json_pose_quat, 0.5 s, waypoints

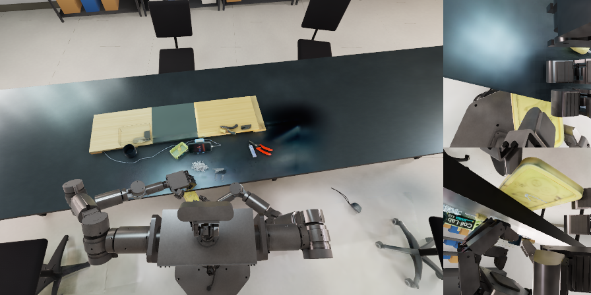R 260 102 -25, 79 54 -30, 49 -84 -24, 67, tips -58 -53 144, -80 -135 144, -50 -142 139, -5 -90 64. L 318 153 17, -27 4 -96, 75 -62 -24, 8, tips -57 97 113, -55 109 109, -29 128 117, -11 105 33. Camera -94 -28 1317, 47 -3 -88, -2 -100 2
{"right": {"position": [0.260, 0.102, -0.025], "rotation": [0.244, -0.793, -0.141, -0.540], "gripper": 0.067, "thumb": [-0.058, -0.053, 0.144], "index": [-0.080, -0.135, 0.144], "middle": [-0.050, -0.142, 0.139], "ring": [-0.005, -0.090, 0.064]}, "left": {"position": [0.318, 0.153, 0.017], "rotation": [0.077, -0.892, -0.431, 0.117], "gripper": 0.008, "thumb": [-0.057, 0.097, 0.113], "index": [-0.055, 0.109, 0.109], "middle": [-0.029, 0.128, 0.117], "ring": [-0.011, 0.105, 0.033]}}

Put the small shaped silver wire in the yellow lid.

{"right": {"position": [0.260, 0.102, -0.024], "gripper": 0.066, "middle": [-0.050, -0.143, 0.139], "ring": [-0.006, -0.090, 0.064]}, "left": {"position": [0.308, 0.130, 0.018], "rotation": [0.079, -0.893, -0.425, 0.124], "gripper": 0.010, "thumb": [-0.057, 0.097, 0.112], "middle": [-0.030, 0.130, 0.118], "ring": [-0.011, 0.105, 0.032]}}
